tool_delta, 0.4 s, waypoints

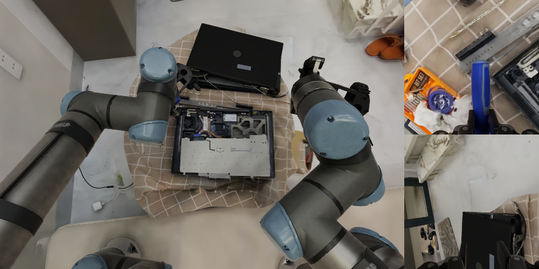R 241 499 320, 20 67 72, -17 74 -64, 38. L -149 667 319, -15 98 15, 69 21 -69, 19. Camera 728, -3 95 32, 100 4 0

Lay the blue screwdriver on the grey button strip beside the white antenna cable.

R500500500500500500501 L552485501483488457481
